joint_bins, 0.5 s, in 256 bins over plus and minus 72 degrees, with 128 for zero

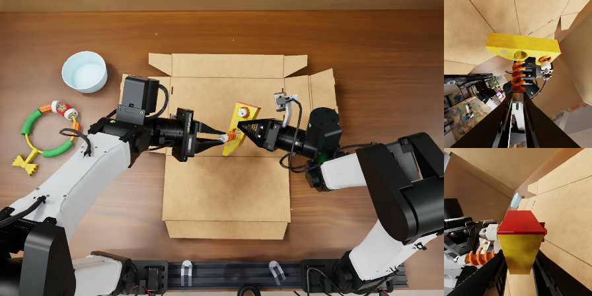R joints 14 111 30 62 -49 44, 338 -28 108, 40 89 -21, 38 -37 -85, 32. L joints -12 89 50 -19 59 -94, 285 34 172, 6 -90 -43, 88 -16 46, 17. Camera 65 30 788, 30 0 -95, -1 -100 0

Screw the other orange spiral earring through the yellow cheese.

128 128 128 128 128 128 54 129 133 130 128 131 127 8
